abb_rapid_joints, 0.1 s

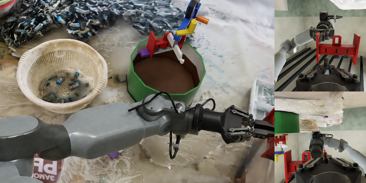R joints 61 -26 -121 99 -112 -27 73, 286 -251 166, 30 95 0, -95 30 0, 5. L joints 4 -69 61 -83 109 26 -49, 313 -244 233, -35 -90 26, 93 -37 -2, 14. Camera 9 197 851, 55 -17 -82, -9 -99 14
T_ROB_R: MoveAbsJ [60.9,-25.9,-121.4,98.8,-112.1,-27.5,73.3], vmax, fine, tool0;
T_ROB_R: g_MoveTo 4.9;
T_ROB_L: MoveAbsJ [3.7,-69.1,60.8,-83.1,109.0,26.1,-48.8], vmax, fine, tool0;
T_ROB_L: g_MoveTo 13.6;

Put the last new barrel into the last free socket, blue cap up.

T_ROB_R: g_MoveTo 0.0;
T_ROB_L: MoveAbsJ [5.5,-70.0,59.1,-82.8,110.3,25.4,-48.8], vmax, fine, tool0;
T_ROB_L: g_MoveTo 0.0;
